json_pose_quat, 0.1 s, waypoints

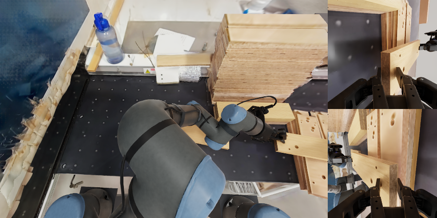R 243 -823 97, 14 84 -53, -8 -52 -85, 33. L 296 -479 95, -13 -83 -53, -9 -53 85, 31. Camera 78 4 742, 48 4 -87, 5 -100 -1
{"right": {"position": [0.243, -0.823, 0.097], "rotation": [0.485, -0.871, 0.068, -0.042], "gripper": 0.033}, "left": {"position": [0.296, -0.479, 0.095], "rotation": [0.481, 0.873, -0.070, -0.037], "gripper": 0.031}}

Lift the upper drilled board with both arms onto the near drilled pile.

{"right": {"position": [0.241, -0.829, 0.089], "rotation": [0.481, -0.873, 0.069, -0.040], "gripper": 0.000}, "left": {"position": [0.292, -0.487, 0.089], "rotation": [0.484, 0.872, -0.071, -0.037], "gripper": 0.000}}
